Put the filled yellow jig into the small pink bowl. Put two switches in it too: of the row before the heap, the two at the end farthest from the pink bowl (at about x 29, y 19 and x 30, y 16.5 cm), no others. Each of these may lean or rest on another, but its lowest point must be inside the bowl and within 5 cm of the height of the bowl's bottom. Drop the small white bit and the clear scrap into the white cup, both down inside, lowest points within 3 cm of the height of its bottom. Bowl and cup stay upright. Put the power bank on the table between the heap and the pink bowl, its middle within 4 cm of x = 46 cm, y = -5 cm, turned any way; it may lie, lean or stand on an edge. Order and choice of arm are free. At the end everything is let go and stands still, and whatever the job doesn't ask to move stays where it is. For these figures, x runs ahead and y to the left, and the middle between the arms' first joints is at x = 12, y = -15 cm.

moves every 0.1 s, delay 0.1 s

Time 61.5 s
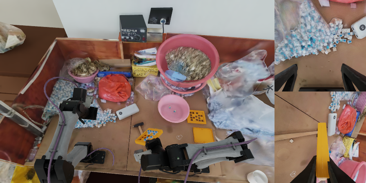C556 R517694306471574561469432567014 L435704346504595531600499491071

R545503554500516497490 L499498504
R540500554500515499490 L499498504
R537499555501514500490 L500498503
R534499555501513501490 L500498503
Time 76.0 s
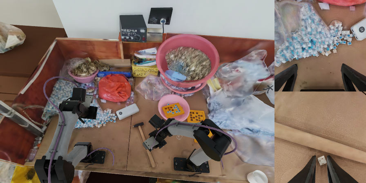C556 R524744309463589473441500581017 L435703347504594533599499490071

R502501502501500499495
R501501502501500499495
R501501502501500499495
R501501502501500499495
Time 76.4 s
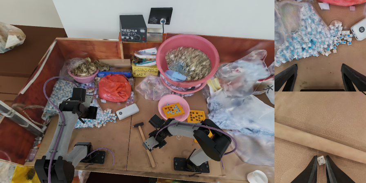C556 R524744309463589473441500581013 L435703347504594533599499490071

R501501502501500499508
R502489502
R502476502
R503463508
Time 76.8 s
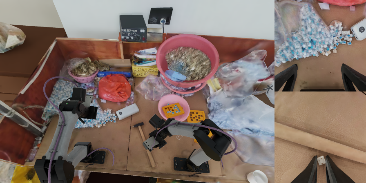C556 R524743309464589473441501581013 L435703347504594533599499490071

R502453515
R504458518
R508468513
R510481505498500497500
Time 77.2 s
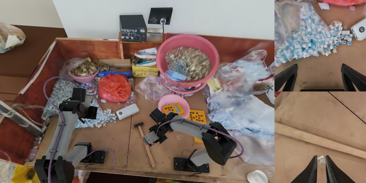C556 R523731314462589475442497581013 L435703347504594533599499490071

R508489500498499497500
R505493498
R502493500
R500493502
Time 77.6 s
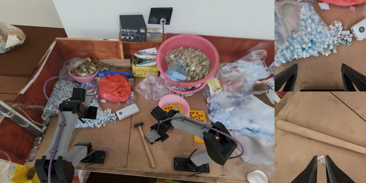C556 R526729314464589473441501581013 L435703347504594533599499490071

R500493503
R500494504
R499494504
R499494504
R499494504
R499494504
R499494504
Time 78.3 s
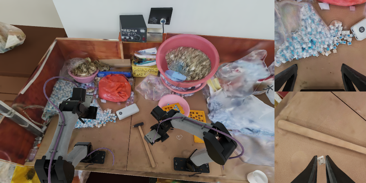C556 R526729314465589472441501580013 L435703347504594533599499490071

R500495503
R501497502
R502498501
R501499501
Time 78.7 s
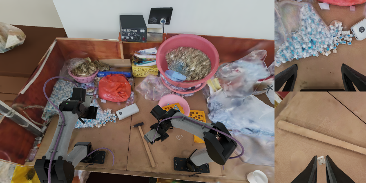C556 R525728314464589473441501580013 L435703347504594533599499490071

R501499501
hold
hold
hold
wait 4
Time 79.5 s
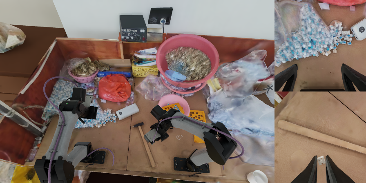C556 R526728315465590473441501581013 L435703347504594533599499490071

R510488512501510500500
R519477524501520499500
R532466535502532498500
R540462538501539496500
R548467533498543495500
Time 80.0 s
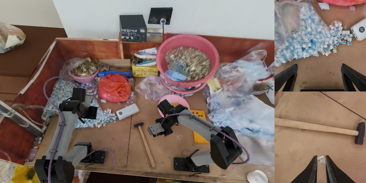C556 R532720324459590485460497592013 L435703347504594533599499490071

R552474528495545495500
R556482520494545495500
R557487516494546495500
R559492510495546496500
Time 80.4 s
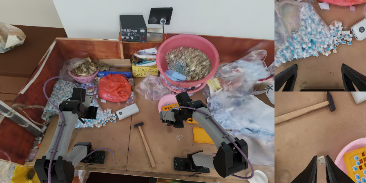C556 R550711335460592504507498600013 L435703347504594533599499490071

R560496508496546496500
R562500504496546496500
R561504499495545497500
R560508493494545498500
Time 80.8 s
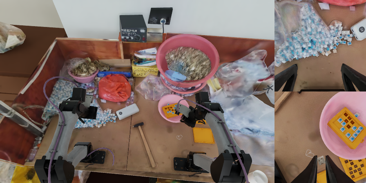C556 R571708339470593521554498584013 L435703347504594533599499490071

R558508490494545498500
R557507486495545499500
R556506484495546499500
R555507480495546499500
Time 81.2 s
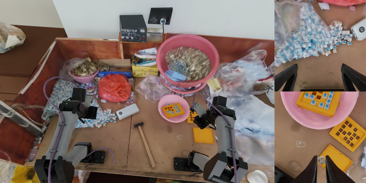C556 R591708336485595529587500549013 L435703347504594533599499490071

R553507478494546500500
R552507474495546501500
R552506471495546501500
R551505467495546501500
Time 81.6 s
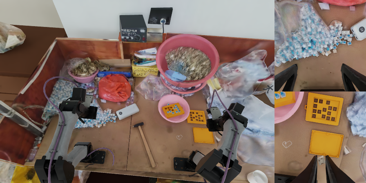C556 R609708329499596528600500501013 L435703347504594533599499490071

R550505465495546501500
R549504463496546502500
R550501461496546501500
R550500457497546501500
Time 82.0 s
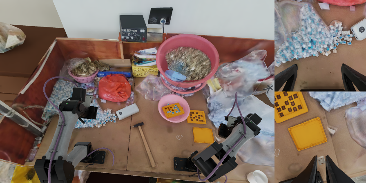C556 R625710315509598520588502453013 L435703347504594533599499490071

R549501454497545501500
R549502449497545501500
R550503446497545501500
R553503442497545501500
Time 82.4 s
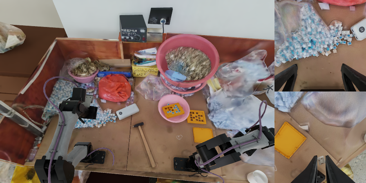C556 R639710299513599511556502417013 L435703347504594533599499490071

R554504440498544501500
R554505438498542500500
R552506438498540500500
R544516446498534500500
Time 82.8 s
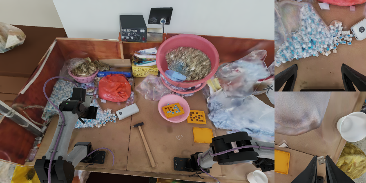C556 R654711279512599503512502401013 L435703347504594533599499490071

R538527453498528500500
R525537471498518500500
R518540483498511499500
R514528493498506497500
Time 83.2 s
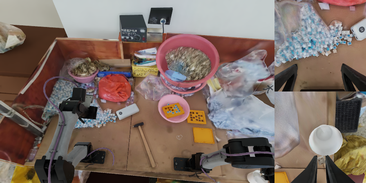C556 R663718266510600499485501401013 L435703347504594533599499490071

R509519496499504498500
R508512497499502498500
R506510498
R504510498499501500514
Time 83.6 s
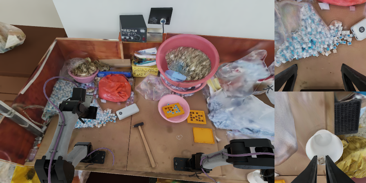C556 R665721265512599498482501402013 L435703347504594533599499490071

R503511499499501500512
R502511499499501500507
R502511499
R502510499
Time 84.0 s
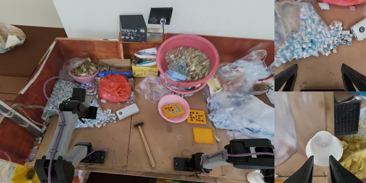C556 R666721265513599498482501402025 L435703347504594533599499490071

R502510499
R502510499
R502509499
R502510499
R502510499
R502510499
R501510499
R502510499
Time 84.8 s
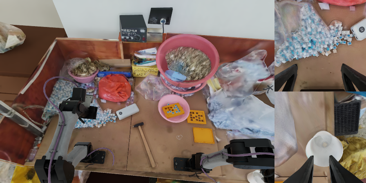C556 R666722265513599498482500402025 L435703347504594533599499490071

R501509499
R502507499
R501508499
R501508499
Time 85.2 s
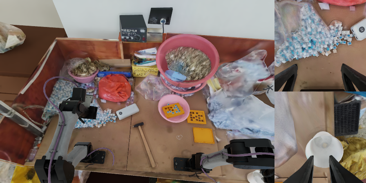C556 R666722265513599498482500402025 L435703347504594533599499490071

R501508499
R501508499
R501508499
R500507499
R500504500
hold
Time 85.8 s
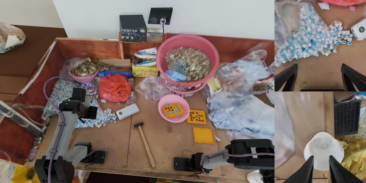C556 R666724264512599498482500402025 L435703347504594533599499490071

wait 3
R498482503
R496464505
R482457525500497500500
R469457545500493499500
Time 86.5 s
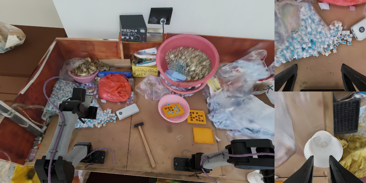C556 R666721265511599497481500402025 L435703347504594533599499490071

R451467564500489500500
R442479569501489502500
R440490567500490503505
R442494564500490503505
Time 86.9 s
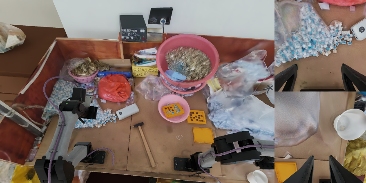C556 R653712285513599499495500400026 L435703347504594533599499490071

R444494563500490502505
R444494561500490501500
R441495556500490501500
R437496552500490501500
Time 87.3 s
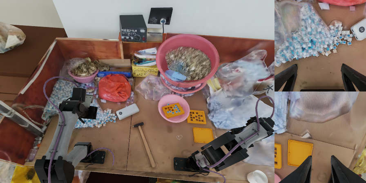C556 R635711309511599502515500401031 L435703347504594533599499490071

R432496543499490501506
R429495537499490500506
R424496525499489500506
R422496516499490500500
